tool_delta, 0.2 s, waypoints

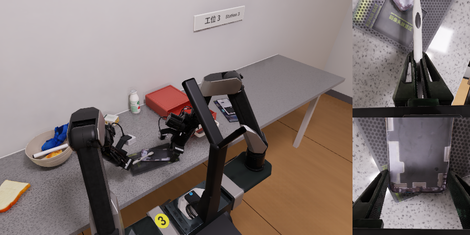R -25 781 766, -45 90 0, -2 -1 100, 73. L -191 749 663, 39 86 34, 80 -13 -59, 10. Camera 800, 0 60 80, 100 0 0

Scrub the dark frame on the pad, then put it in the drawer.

R500500500500500500490 L507505470505500503490
